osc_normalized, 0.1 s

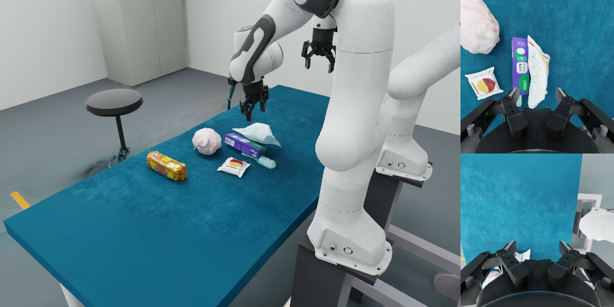R 320 -250 305, -2 -1 -100, -100 0 2, 85. L 449 -22 163, -3 -20 -98, -8 -98 21, 72. Camera -198 980 712, 52 -68 -52, -79 -61 0

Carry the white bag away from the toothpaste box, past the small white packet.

[0.000, 0.000, 0.000, 0.000, 0.000, 0.000, -1.00, -0.002, -0.010, -0.063, 0.003, -0.003, 0.004, -0.69]
